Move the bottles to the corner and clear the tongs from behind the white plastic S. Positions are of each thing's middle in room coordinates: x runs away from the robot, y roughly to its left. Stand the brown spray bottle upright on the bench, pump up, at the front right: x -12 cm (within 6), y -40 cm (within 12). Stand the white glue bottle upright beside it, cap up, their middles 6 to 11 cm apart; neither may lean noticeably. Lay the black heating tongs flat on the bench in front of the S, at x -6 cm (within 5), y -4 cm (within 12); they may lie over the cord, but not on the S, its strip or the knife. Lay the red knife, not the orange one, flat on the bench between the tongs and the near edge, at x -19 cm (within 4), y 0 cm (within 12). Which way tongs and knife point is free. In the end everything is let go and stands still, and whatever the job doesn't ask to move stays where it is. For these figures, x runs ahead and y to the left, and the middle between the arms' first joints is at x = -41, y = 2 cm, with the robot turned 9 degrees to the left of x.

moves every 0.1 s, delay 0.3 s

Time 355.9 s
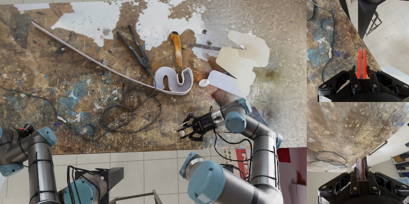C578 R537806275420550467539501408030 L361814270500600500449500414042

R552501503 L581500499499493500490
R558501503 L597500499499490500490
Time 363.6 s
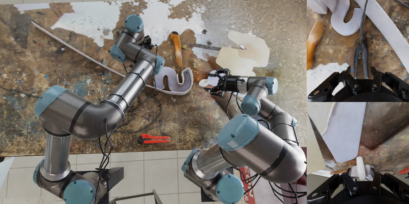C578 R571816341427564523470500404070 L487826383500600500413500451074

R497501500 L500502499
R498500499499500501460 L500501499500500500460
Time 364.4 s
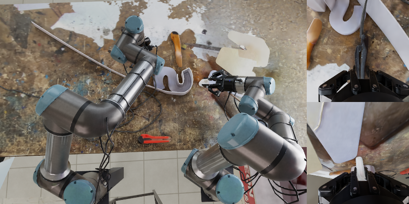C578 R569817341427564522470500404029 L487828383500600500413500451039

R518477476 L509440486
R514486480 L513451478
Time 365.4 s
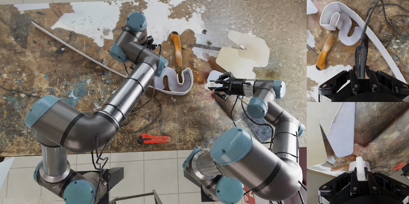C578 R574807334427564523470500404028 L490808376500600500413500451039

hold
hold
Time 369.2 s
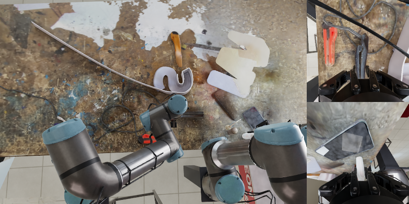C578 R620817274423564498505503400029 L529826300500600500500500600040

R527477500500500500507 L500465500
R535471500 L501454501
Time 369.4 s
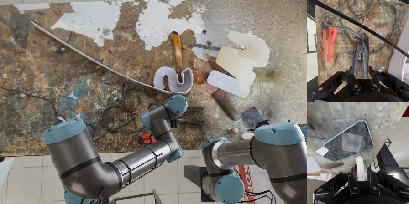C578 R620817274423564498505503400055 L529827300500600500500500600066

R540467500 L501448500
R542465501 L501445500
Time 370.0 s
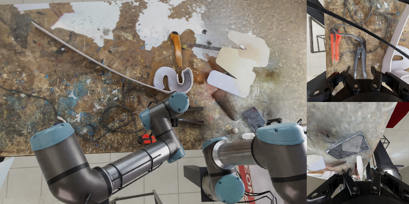C578 R631809274423564498505503400069 L529814300500600500500500600074

R510491500 L501486500
R505496500 L501493500
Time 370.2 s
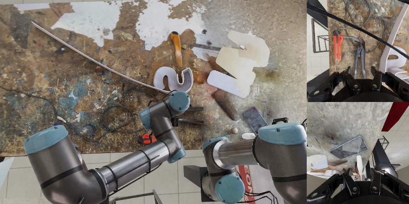C578 R635805274423564498505503400069 L529808299500600500500500600074

R503498500 L501496500
R502499499
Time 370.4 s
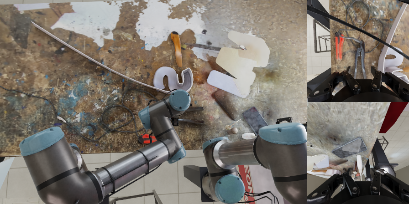C578 R637803274423564498505503400069 L529805299500600500500500600074

hold
L500502500
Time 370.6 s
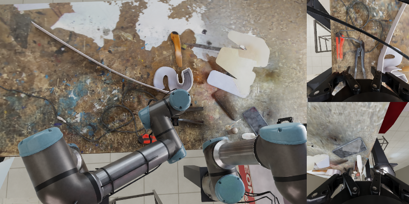C578 R638802274423564498505503400069 L529803299500600500500500600074

L500503500
L500503501
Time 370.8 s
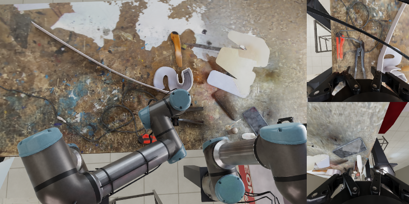C578 R638802274423564498505503400069 L529803299500600500500500600074

L500503501
L499503500
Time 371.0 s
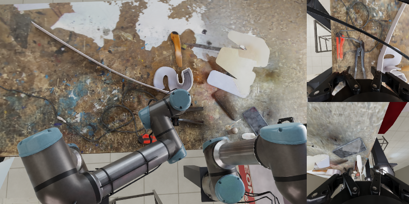C578 R639802274423564498505503400069 L529803299500600500500500600074

L499502500
hold
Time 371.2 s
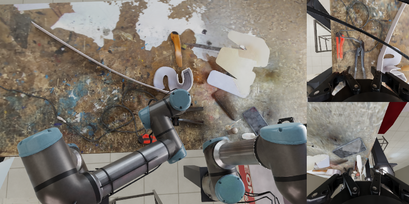C578 R639802274423564498505503400069 L530803300500600500500500600074

hold
hold
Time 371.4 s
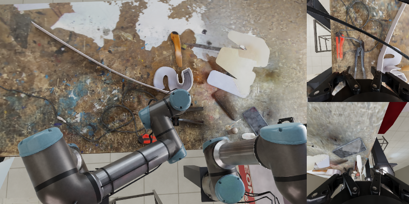C578 R639802274423564498505503400069 L530803300500600500500500600074

hold
hold
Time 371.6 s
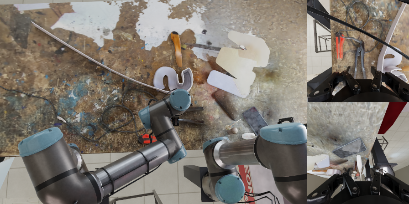C578 R639802274423564498505503400069 L530803300500600500500500600074

hold
hold
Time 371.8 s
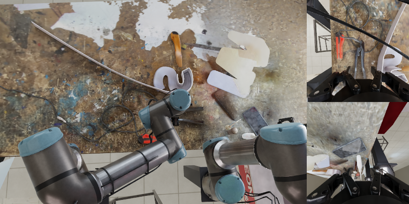C578 R639802274423564498505503400069 L530803300500600500500500600074

hold
hold
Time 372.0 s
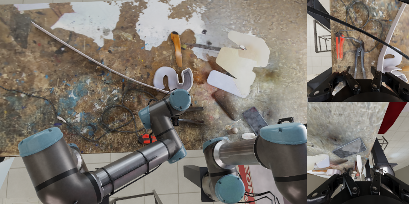C578 R639802274423564498505503400069 L529803300500600500500500600074

hold
hold
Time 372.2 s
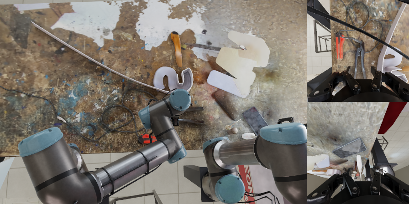C578 R639802274423564498505503400069 L529804300500600500500500600074

hold
hold
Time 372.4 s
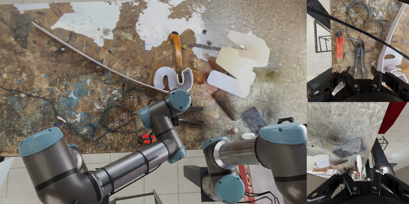C578 R639802274423564498505503400069 L529804300500600500500500600074

hold
hold
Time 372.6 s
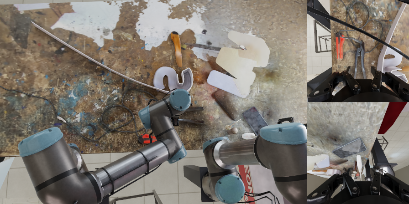C578 R639802274423564498505503400070 L529803300500600500500500600074

done
